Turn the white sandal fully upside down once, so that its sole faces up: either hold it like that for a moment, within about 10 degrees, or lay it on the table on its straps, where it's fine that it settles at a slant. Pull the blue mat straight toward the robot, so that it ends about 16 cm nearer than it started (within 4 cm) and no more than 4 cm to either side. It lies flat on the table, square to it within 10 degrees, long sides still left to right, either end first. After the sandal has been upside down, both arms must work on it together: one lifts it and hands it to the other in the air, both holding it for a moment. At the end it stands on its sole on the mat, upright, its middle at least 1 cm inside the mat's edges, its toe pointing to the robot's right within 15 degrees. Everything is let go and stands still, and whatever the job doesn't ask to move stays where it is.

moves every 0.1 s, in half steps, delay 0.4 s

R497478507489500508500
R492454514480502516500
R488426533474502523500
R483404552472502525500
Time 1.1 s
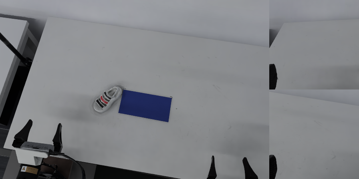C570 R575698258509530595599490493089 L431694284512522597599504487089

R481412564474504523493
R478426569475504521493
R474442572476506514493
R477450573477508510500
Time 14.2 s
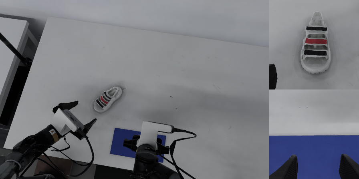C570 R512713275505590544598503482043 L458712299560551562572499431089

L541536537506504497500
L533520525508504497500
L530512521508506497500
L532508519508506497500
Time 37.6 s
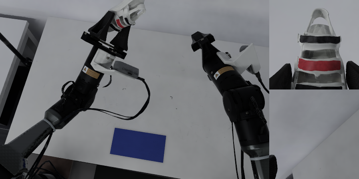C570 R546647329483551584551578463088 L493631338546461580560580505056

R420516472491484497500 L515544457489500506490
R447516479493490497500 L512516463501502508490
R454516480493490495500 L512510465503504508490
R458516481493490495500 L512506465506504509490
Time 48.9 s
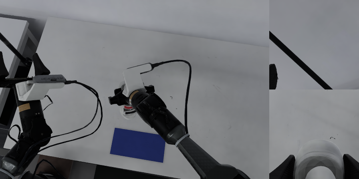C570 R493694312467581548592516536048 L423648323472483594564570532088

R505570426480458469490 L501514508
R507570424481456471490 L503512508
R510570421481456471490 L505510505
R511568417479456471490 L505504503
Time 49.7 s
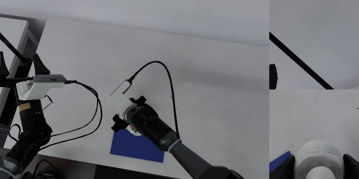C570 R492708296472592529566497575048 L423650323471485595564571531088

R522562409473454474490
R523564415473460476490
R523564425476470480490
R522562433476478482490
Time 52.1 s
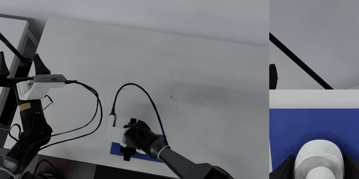C570 R496730275484599502518501598048 L423650323471485595564571531088

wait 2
R500500500500500500532
R500500500500500500532
R500500500500500500526
R500500500500500500507
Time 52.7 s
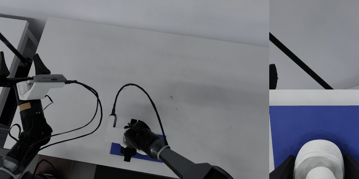C570 R496731274485599501518502598048 L423650323471485595564571531088

hold
hold
hold
hold
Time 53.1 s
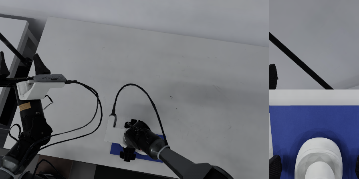C570 R496731274485599501518502598078 L423650323471485595564571531088

hold
R504480499
R508460499
R520432498
R531412501
R541414503
R547424502
R533454504
R521480504
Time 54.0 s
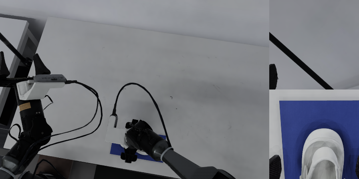C570 R498725272485599499518504598079 L423650323471485595564571531088

R511498504
R507502507
R507502507
R507502507
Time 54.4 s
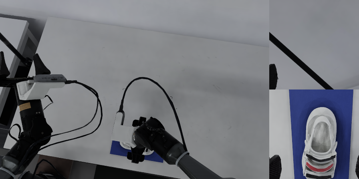C570 R503713272484599499520504598079 L423650323471485595564571531088

R507502505
R505500503
hold
hold
hold
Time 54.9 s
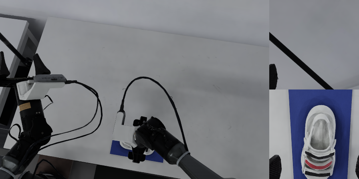C570 R504713272484599500519503598079 L423650323471485595564571531088

hold
hold
hold
hold
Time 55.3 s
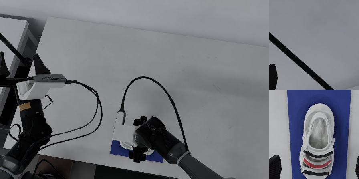C570 R504713272484599500519503598079 L423650323471485595564571531088

hold
hold
hold
hold
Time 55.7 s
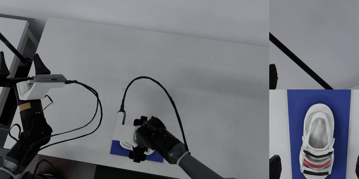C570 R504713272484599500519503598079 L423650323471485595564571531088

hold
hold
hold
hold
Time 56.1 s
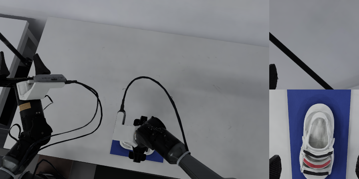C570 R504713272484599500519503598079 L423650323471485595564571531088

done
